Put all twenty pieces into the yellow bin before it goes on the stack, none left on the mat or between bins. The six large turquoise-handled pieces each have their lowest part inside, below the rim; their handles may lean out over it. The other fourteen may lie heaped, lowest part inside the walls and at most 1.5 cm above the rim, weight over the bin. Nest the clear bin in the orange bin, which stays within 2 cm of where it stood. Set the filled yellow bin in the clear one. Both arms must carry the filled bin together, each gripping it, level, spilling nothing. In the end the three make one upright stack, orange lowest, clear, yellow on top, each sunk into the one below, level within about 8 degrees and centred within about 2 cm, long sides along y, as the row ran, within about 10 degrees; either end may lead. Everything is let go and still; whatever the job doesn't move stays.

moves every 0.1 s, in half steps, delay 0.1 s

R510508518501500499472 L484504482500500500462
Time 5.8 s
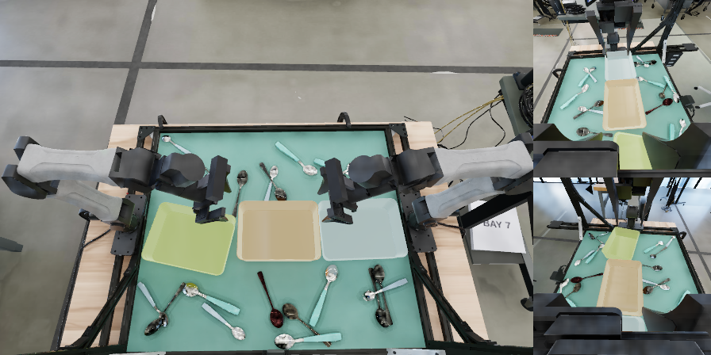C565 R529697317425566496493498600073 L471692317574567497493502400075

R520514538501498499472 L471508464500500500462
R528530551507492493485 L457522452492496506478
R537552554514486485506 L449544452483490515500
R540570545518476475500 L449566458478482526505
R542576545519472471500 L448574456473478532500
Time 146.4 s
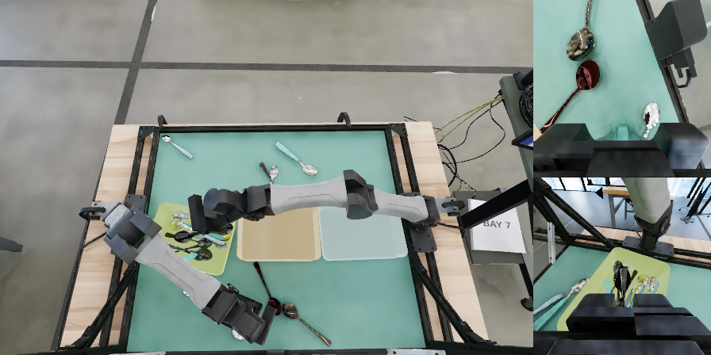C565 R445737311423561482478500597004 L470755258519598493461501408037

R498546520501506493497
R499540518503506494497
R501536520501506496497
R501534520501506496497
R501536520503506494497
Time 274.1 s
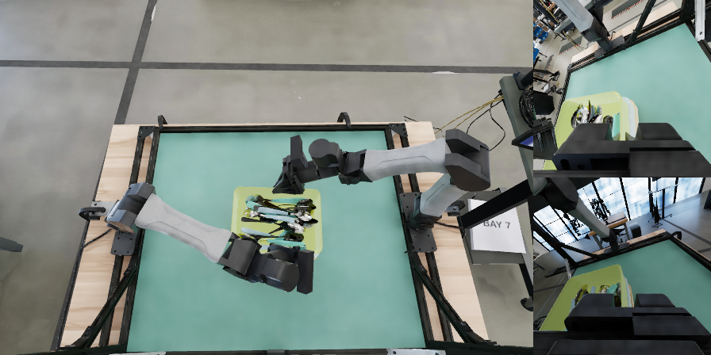C565 R499720338409540493507531595005 L512722294566570528493543410007

R504476501500504494496 L506470505
R500460506 L509460508504496498493
R499452507 L512456511506494497493
R499456507 L513462512505494494493
R499464507 L513470512505494494493
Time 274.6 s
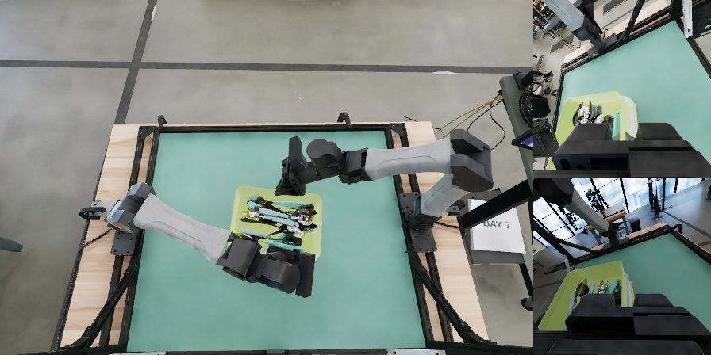C565 R500719337411545493509532595004 L510719292563573525488541410008

R499472507 L512478514505492494493
R497474509 L512480514505492494493
R497482509 L515490514505492494493
R497488509 L515496514505492494493
R497488509 L515496514505492494493
R497494509 L513502515505490494493
R497502509 L513508515505490494493
R499502507 L513506515505490494493
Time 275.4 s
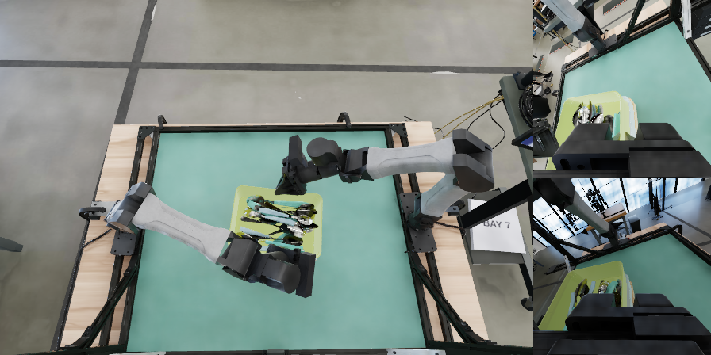C565 R500718337411545493509532594004 L510718292563573525488541410008

R499508507 L512512514505492494493
R500514508 L510518512507492496493
R500512508 L509516514506492497493
R500510508 L508512515506492497493
R500510508 L508510515506492497493
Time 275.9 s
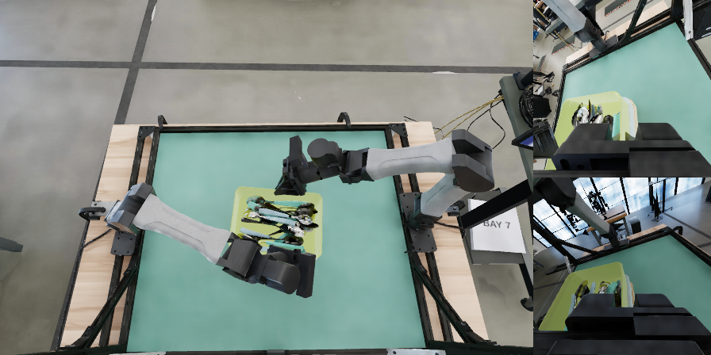C565 R500718336410544493508531595004 L511719292564572526489541410008

R500508508 L508510515506492497493
R499508510 L506508514506492497493
R499508510 L508508515506492497493
R500508508 L506508514504494498493
R500508506 L503506511504494498493
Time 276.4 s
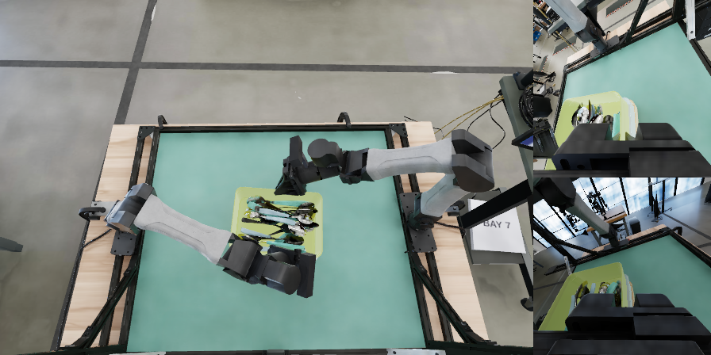C565 R500718337410544494509531595004 L512719292564571527491543410008

R500506503 L502504510
R500504500 L502502507
L502500507
L500498506
L500498506
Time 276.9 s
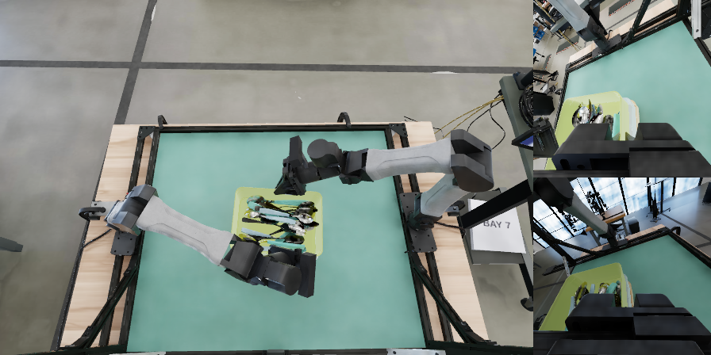C565 R499719337410544495509531595004 L512720293564571529493543410008

L500498506
L502498504
R500506503 L502504507
R500512506 L503508511500498500493
R500518506 L502514510
R503520506 L502516510
R503522506 L502516510
R502522507497498497496 L500518511
R503524508 L499516513499500501493
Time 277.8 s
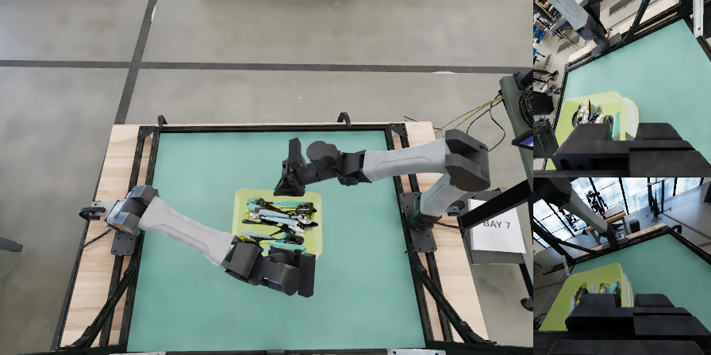C565 R499722337410544494508531595005 L512723293565570529493543410008

R503524508 L499516513
R503518508 L498512511
R504518507 L498510511499500501493
R504520507497502497496 L498512511
R504526507 L498516511496500502493
